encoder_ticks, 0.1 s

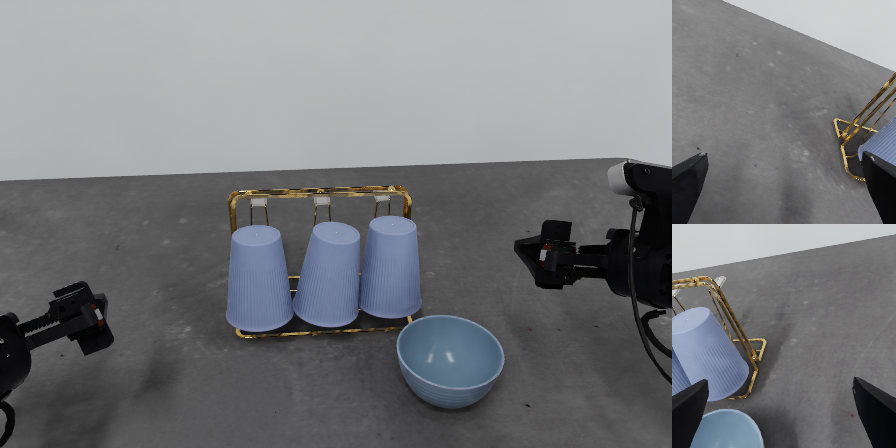R joints 12 27 20 -13 -6 14, 257 -235 173, 89 29 -36, 20 -94 -27, 85. L joints -5 13 10 -15 3 -23, 239 269 133, 93 -13 -33, 0 -93 37, 89. Camera -199 37 482, 86 -8 -50, -9 -100 0
2183,2353,2279,1900,1980,2208,85,1988,2196,2158,1880,2077,1786,89

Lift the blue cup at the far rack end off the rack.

2230,2484,2358,1896,1966,2142,81,1988,2196,2158,1880,2077,1786,89
